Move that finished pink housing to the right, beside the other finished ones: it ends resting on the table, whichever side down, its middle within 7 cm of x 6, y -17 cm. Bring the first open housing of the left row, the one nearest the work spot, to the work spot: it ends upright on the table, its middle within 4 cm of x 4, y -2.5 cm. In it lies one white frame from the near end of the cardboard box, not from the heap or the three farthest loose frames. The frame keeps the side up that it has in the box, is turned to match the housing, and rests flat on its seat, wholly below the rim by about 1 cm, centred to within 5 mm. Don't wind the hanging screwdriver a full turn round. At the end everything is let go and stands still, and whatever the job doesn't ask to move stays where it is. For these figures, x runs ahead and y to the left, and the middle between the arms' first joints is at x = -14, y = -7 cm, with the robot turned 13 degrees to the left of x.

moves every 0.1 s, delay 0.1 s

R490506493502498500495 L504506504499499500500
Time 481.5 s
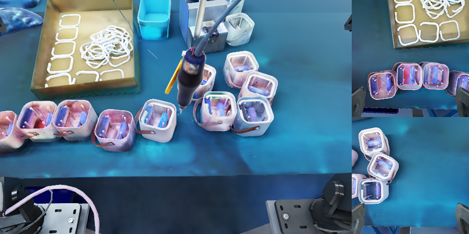C557 R590563339496589546600503503090 L414563336499590544600499505090

R480512485503496501495 L507511507497499500500
R470515478505494501487 L510517510496498499494
R467511478508494501490 L511521512495497499494
R467509481510495501495 L511522512495496499500
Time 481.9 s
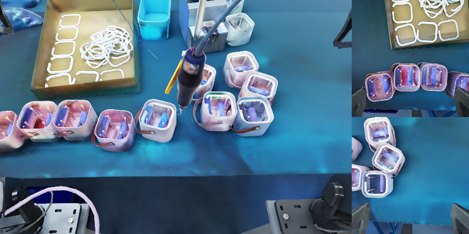C557 R582569332492588546599503510077 L417567339499591541600499505084

R479505490507498501500 L507515509497496500500
R479506491507498502490 L506514509497496500495
R477509491507498502490 L507515510497496500495
R469515483507496502495 L510519511495496500500
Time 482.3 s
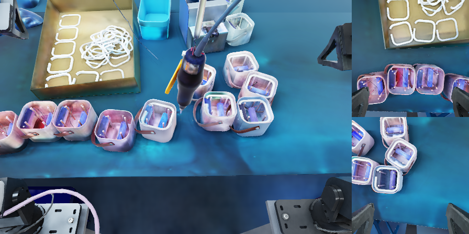C557 R573573326488586550598503517067 L420571342499592538600498507080

R479507489507499502500 L507517508496497500500
R480505491508500502491 L507516508496497500495
R477507492508500502491 L507517508496496500495
R470513486508498502495 L511520511495496500500
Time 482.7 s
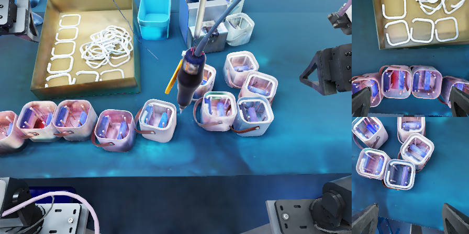C557 R566577321484583553597504524061 L422575344499594535600498508077

R482507492507502502500 L508517507496497500500
R483505494507504503491 L507517507496497500500
R480506494508504503491 L507517507496496500500
R470513488508500503495 L510520510495496500500
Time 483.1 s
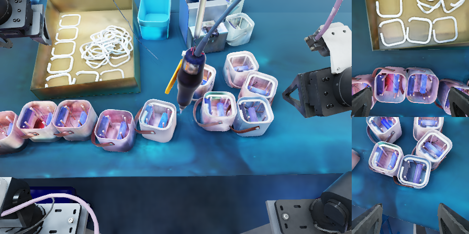C557 R557581315480581555595503530053 L425580348499595532599497510076

R470513487508501503491 L512523511494496500492
R470511490509503504491 L512523511494496500492
R470509492510504505495 L511522510494496500495
R468511494509504505492 L511521510494496501495
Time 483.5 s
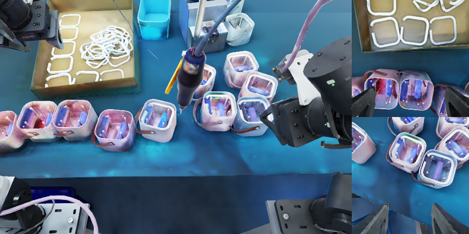C557 R546588307474579556592502540043 L429587352500596527599497512069

R467511494509504506493 L511521511495496501495
R466509494509504506500 L511519512495496501500
R464509494509503507493 L511517513496496500495
R462508496508502507493 L511516514496496500500
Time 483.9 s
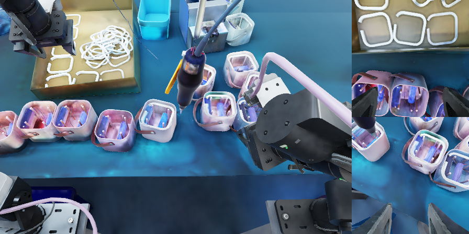C557 R533595302472575559590499544033 L434595355499598519599498514062

R462509497508502507500 L511514514497496500500
R459507498508501507495 L512515514497497500500
R457507498507500507495 L513516513496497500500
R458507500507500507500 L513516512496497500500
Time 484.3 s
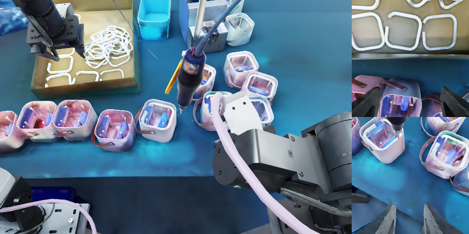C557 R523600299470573561589498546027 L437600359500599516599498516060

R456505503506500507500 L513517513495496500492
R453503506506499507500 L513517512495496500492
R453500508506499507500 L513516512495496500495
R451497512506498508500 L513518510495497500495
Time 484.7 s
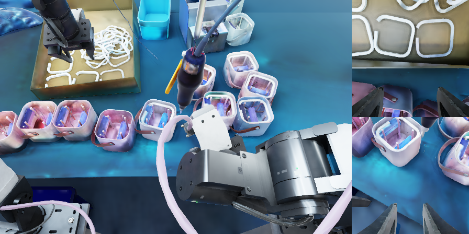C557 R512607299469572563588496547025 L441606364500599512598498519053

R450496517506498508500 L514519510494497500495
R455497518505499507500 L513517509494497500500
R457499523505499506495 L514518510494497500500
R460499524504498505495 L514518508494497500500
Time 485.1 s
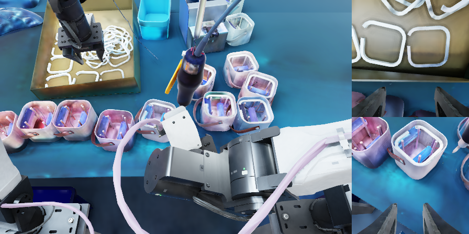C557 R500611302466569564587497549024 L445612368499600509598499521048

R463499524503498505500 L513517507494497500500
R471496517502498504500 L509513502494497500500
R475495515502498504500 L508511500494497500492
R478495514502498504500 L507509498494498500492
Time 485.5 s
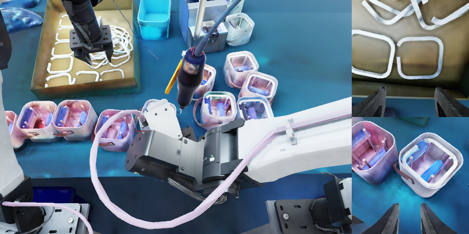C557 R491614309465567565587498549021 L448617373499600507597499523045

R481497516501498503500 L507510498494498500495
R483498514501498503500 L507510496493499500500
R484496512501498503500 L506509494493499500500
R484495510501499503500 L506508494493499500500
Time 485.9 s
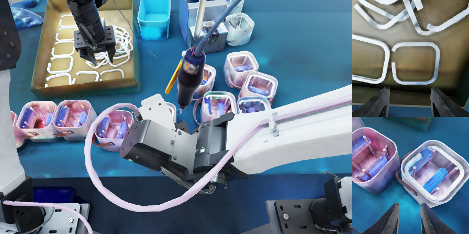C557 R489615313464567565587498550021 L449620375500600505597499524040

R484495510501499503500 L506507494494499500500
R485496510502499503500 L506507494494499500500
R486496511 L505508494494499500500
R488496508 L504507493494499500500
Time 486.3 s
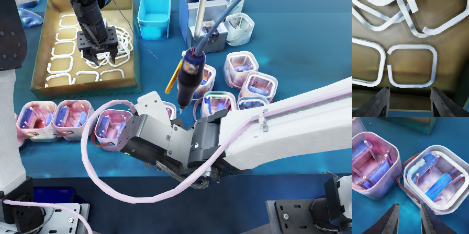C557 R487616315464567565587498550021 L450621376500600504597499525040

R489494507 L503505492494499500500
R490493505 L502504491494499500500
R491493504 L502503491494500500500
R491493504 L502503491494500501500
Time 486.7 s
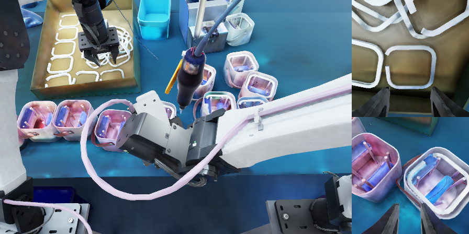C557 R486616315463566565586498550021 L451621376500600504597499525040

R491493504 L502503491495500501500
R493495504 L501503492495500501500
R496497502 L501502493497500500500
L500501496
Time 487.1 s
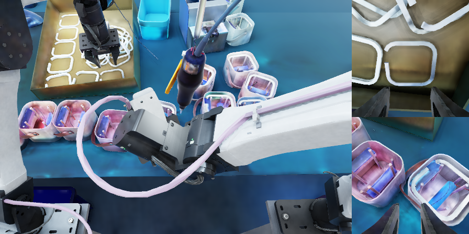C557 R484615316462565566586500551021 L451622374500600500597500525040

hold
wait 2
R495506507500501500500 L500512499
R491512515500502500500 L500524498
R488516519 L501533498
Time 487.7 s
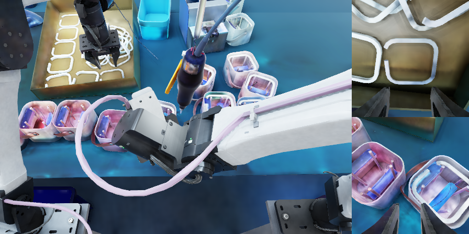C557 R483616318463565566587499550021 L451624373500600498597501525040

R488516520500502500500 L501536501
R490510514 L502531505
R491506510 L503525507
R494503506 L503517507503500500500
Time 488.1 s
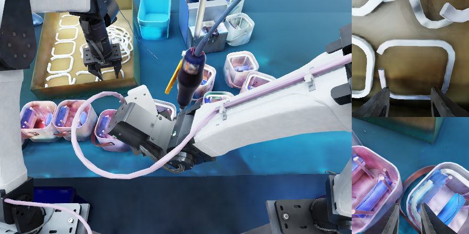C557 R480621323465566567588498548021 L451633371499600497597501525040

R496503504 L503512506
R497503502 L502509504
R499502501 L500507502
L499506501
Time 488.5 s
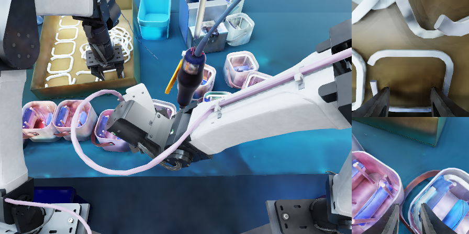C557 R479621325464565567588499548021 L452635373500600498597500526040

L499506500
R500502500 L499506500
R500502500 L499506500
R501502500499500500480 L499504500500500500525
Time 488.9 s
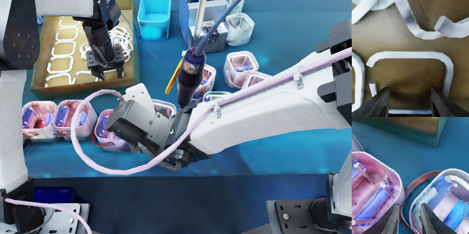C557 R479621325464565567588500548021 L452636373500600499597500526040

R501502499499500500480 L500503501501500500525
R501502498499499499494 L501503501500500500514
R501502498 L501503500500500500506
R501503498 L501503500500500500506
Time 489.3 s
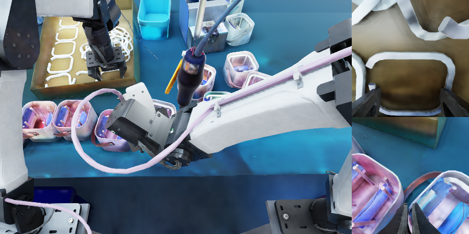C557 R479621325464565567588500548005 L451636373499600499597501526059

R501502498 L501503500500500500506
R501501498 L500497500500500500506
R501500498 L500492499500500500506
R501497498 L500479499500500500506
R501496498 L501468500500500500506
R501495498 L501463500500500500506
R501495498 L501458502501500499506
R501496499 L500458501501500499506
R502495499 L500459500502500499506
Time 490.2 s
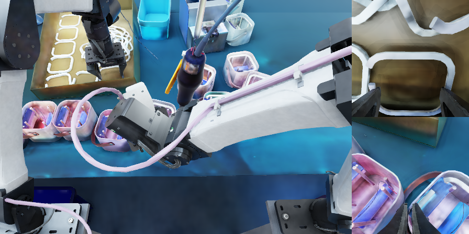C557 R479621326464565567588500548005 L452632373499600497597502526059

R502496499 L499460500502500499506
R501496498 L499462500503500499506
R501496499 L500461501503500499506
R502496499 L500460502504500499506
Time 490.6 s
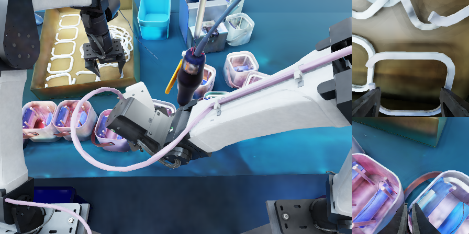C557 R479621325464565566588500548005 L452629372499600495597502526059

R502496500 L500460503505500499506
R502496500 L500460502505500499506
R502496501 L500463502504500499506
R501496502 L500465503505500499506
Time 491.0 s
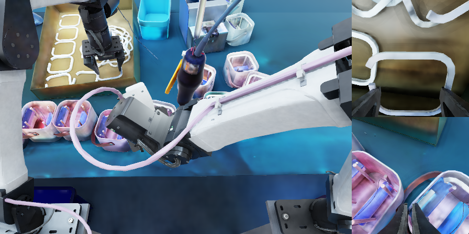C557 R479621325464567565587499549005 L452626373499600495597503526059

R500496502 L500468502505500499506
R499496502 L499471501504500499506
R499496502 L499471501504500499506
R500496502 L499471501504500499506
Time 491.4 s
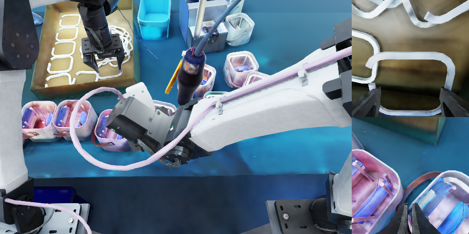C557 R479621325464567565587499549005 L452625373499600495597503526059

R499496502 L500473502505500499506
R500496502 L500481503504500499506
R500496502 L500493501501500500506
R500497502 L499502500499500500506
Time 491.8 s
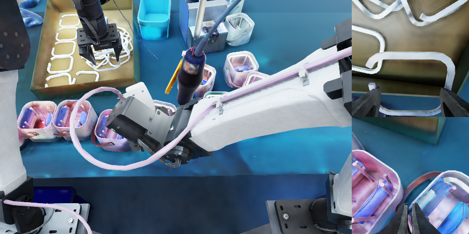C557 R479621325464567565587499549005 L452617373500600500597500526059

R500498502 L499506499498500500506
L499507500499500500506
L500507500499500500506
L500507500499500500506
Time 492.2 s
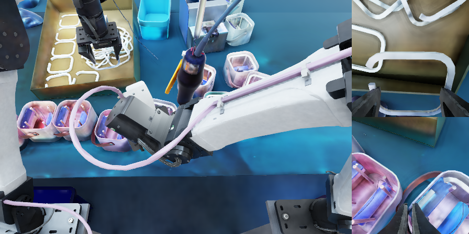C557 R479620325464566566587499548005 L452616373500600500597500526059

L500506500499500500506
L500506500499500500506
L500506500499500500506
L500506500499500500506
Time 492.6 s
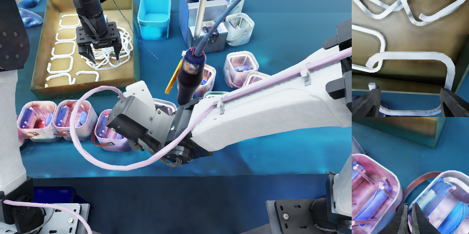C557 R479620325464566566588499548005 L452616373500600500597500526059

L500506500499500500506
L500504500499500500506
L500502499500500500506
L500500499500500500506
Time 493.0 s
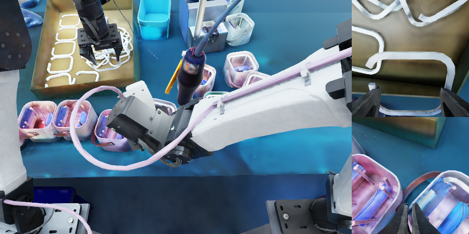C557 R479620325464566566588499548005 L452618373500600499597500526059

L500500499500500500506
L499498500500500500506
L500498500500500500506
L500498500500500500506
L500498500500500500506
L500498500500500500506
L500498500500500500506
L500498500500500500506
R501500495 L501497495501501500506
R503500490 L503497490501502500506
R505499483 L504495482502504499506
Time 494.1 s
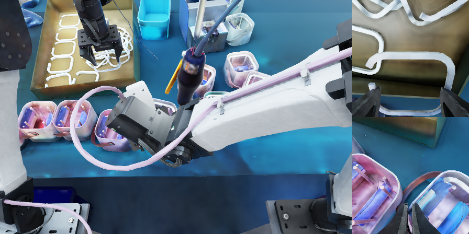C557 R480620325464566566588499548005 L452619372500600498597501526059

R506497477 L507489478504505498506
R508495475 L511482479507507497506
R511496477 L513480481509507496506
R515498479 L512483482508507496506
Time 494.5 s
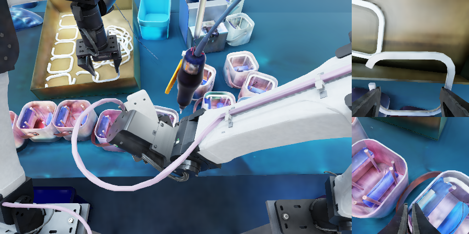C557 R481620318462565566586499550005 L453619364500600496598501522059

R517499480499503500497 L511487481507507496506
R519500481499503500497 L511488481507507496506
R520499482500503500497 L511489479507507496506
R522499484 L512488479507508496506
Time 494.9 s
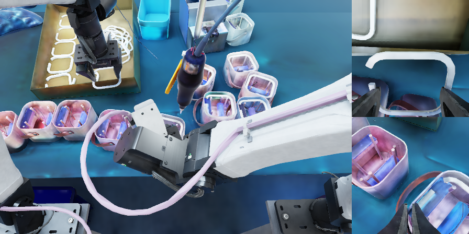C557 R485619312462565566586500550005 L455617356502600499599498516059

R523500485 L512487480507508496506
R525500487 L511488480507507496506
R526501489 L511489479507507496506
R531501490 L510490478506507496506
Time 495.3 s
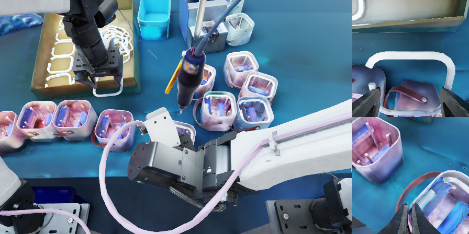C557 R492619307462565566587500550005 L458615347505600501599495510059

R536501490 L511490479506507495506
R542501491 L511490479506507495506
R545501492 L511491479506507496506
R535502495500502498497 L509492486506505497506
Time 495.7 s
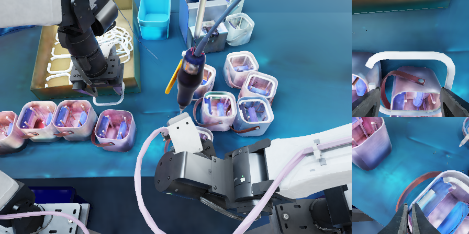C557 R505618304461564566587501550005 L460613338508600504600492503059

R535503497500502497497 L509492486505505497506
R537504498500502497497 L508493484505505496506
R533505498500502497497 L506494486504504497506
R532505501500502497497 L507493485504504497506
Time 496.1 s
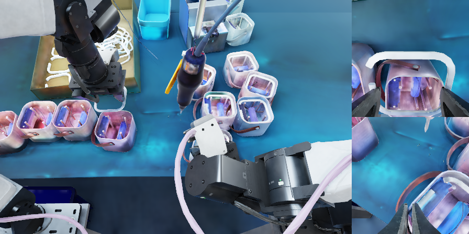C557 R514617303461564566587502549005 L462612333509599505600491498059

R528505504500501496497 L507493487504504497506
R530506505500501496497 L507495485504504497506
R523506504499501496497 L505495490504503497506
R518509503499500495497 L505495491504502497506
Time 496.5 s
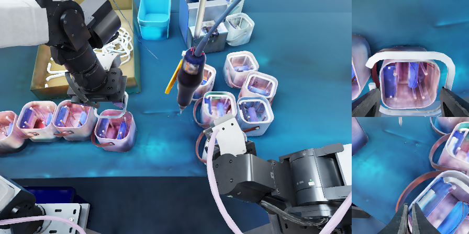C557 R522617304461562568588503548005 L464610328511599507599489493059

R515511502498499495497 L505496490503502497506
R515512502498499495497 L506496489503502497506
R513510501498499496497 L506495490503502497506
R510509500498498496497 L505495492503502497506
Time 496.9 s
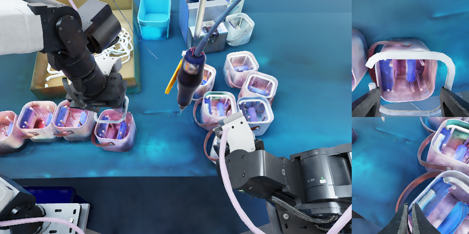C557 R527618306463563568588501547005 L465610325512599507599489490059

R507511499498498497497 L503497494503501498506
R504513499498498497497 L502498496503500498506
R501513498498499498497 L502498498502500498506
R499509498498499498497 L502498500502500498506
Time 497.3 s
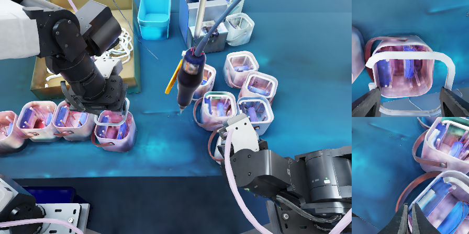C557 R529620306463563568588500548005 L465609323513599507599488489059

R499507498 L503497501503500498506
R499505498 L502497501503500498506
R500506498 L502498500502500498506
R500506498 L502499500502500499506
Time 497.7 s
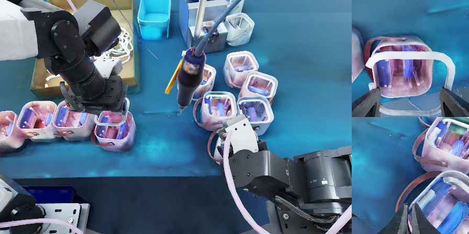C557 R528620306463563568588500548005 L465609323514599508599487489059

R500506498 L502500501501500500506
R500505498 L501500501500500500506
R500504499 L500500501500499500506
R501504499 L499500501500499500506
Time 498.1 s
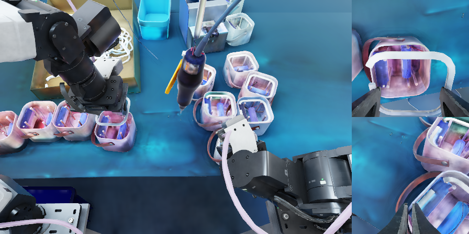C557 R528621306463564568587499548005 L466609323514599509598487489059

R501504499 L499500501500500500506
R501503499 L499500501500500500506
R501503499 L499500500500500500506
R501503499 L500500500500500500506
R501503499 L500500500500500500506
R501503498 L500500500500500500506
R501503498 L500500500500500500506
R502503498 L500500500500500500506
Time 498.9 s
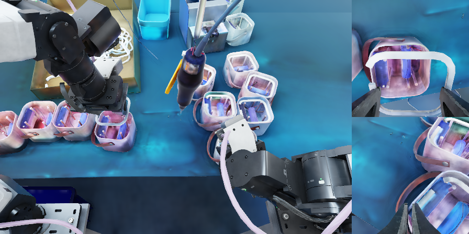C557 R528621306463564568587499549005 L466609323514599509599487489059

R502503498498500500516 L500511499500500500506
R502503498498500500516 L500522498500500500506
R502503499498500499512 L500530498500500501506
R503502499 L501531500500500500506
R502495499 L503523504501500500506
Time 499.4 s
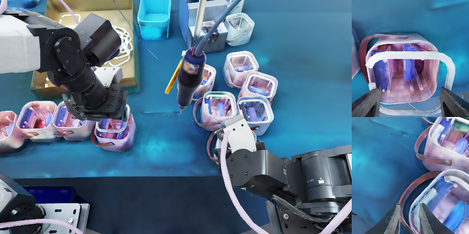C557 R528621306463565567587500548019 L465615322514599508599487489059

R502487499 L504517505501500500506
R510475503499500499507 L501509504501500499506
R515464507499501500507 L498506501501500500506
R512468508 L497505498500500500506
